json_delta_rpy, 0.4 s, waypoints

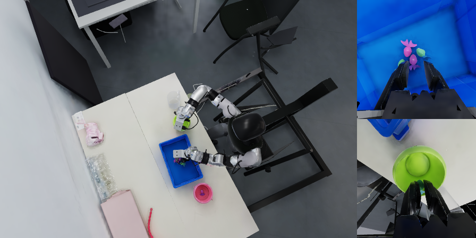R 248 -247 111, -2 1 -100, 79 -61 -2, 16. L 336 -28 46, 41 -4 -91, -33 -94 -10, 29. Camera 412 123 1427, -11 -28 -95, -94 35 0

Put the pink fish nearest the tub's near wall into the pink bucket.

{"right": {"position": {"x": -0.1, "y": 0.1, "z": -0.1}, "rotation": {"roll": 0.0, "pitch": 0.0, "yaw": 0.1}, "grip": 0.11}, "left": {"position": {"x": 6.8, "y": 3.6, "z": -13.1}, "rotation": {"roll": 0.5, "pitch": -0.5, "yaw": 0.3}, "grip": 0.36}}
